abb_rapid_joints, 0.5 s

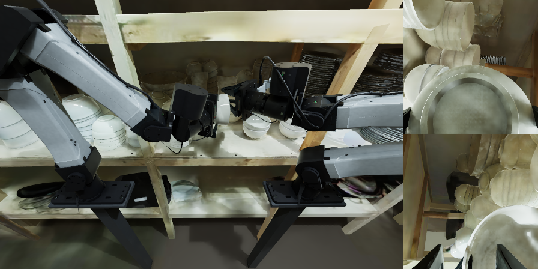R joints 55 39 18 13 13 82, 205 -87 229, 75 65 -13, 2 -21 -98, 39. L joints -80 89 37 36 -48 -108, 192 -53 180, 84 -50 -18, 21 0 98, 86. Camera -256 -4 427, 79 -1 -61, -1 -100 1
T_ROB_R: MoveAbsJ [54.7,38.7,18.2,13.1,13.3,81.9], vmax, fine, tool0;
T_ROB_R: g_MoveTo 39.2;
T_ROB_L: MoveAbsJ [-79.7,88.7,36.5,36.1,-48.0,-108.1], vmax, fine, tool0;
T_ROB_L: g_MoveTo 86.5;

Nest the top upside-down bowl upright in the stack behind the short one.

T_ROB_R: MoveAbsJ [54.8,39.4,18.6,12.6,14.4,81.7], vmax, fine, tool0;
T_ROB_R: g_MoveTo 40.2;
T_ROB_L: MoveAbsJ [-79.7,88.8,36.2,36.0,-48.0,-107.9], vmax, fine, tool0;
T_ROB_L: g_MoveTo 60.1;
